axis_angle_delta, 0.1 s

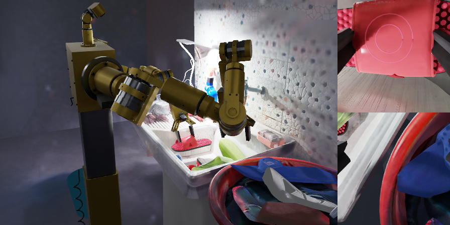R 436 -460 357, 25 4 -97, 58 -81 11, 91. L 445 20 148, 18 -25 -95, -98 -5 -17, 73. Camera -240 -1392 881, 35 87 -34, 93 -38 0

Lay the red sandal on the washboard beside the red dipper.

right position: 0.0 0.0 0.0; rotation: 0.62 -0.72 -0.29 0.1
left position: 0.4 0.7 6.7; rotation: -0.14 -0.26 -0.95 2.0; gripper: 3.3
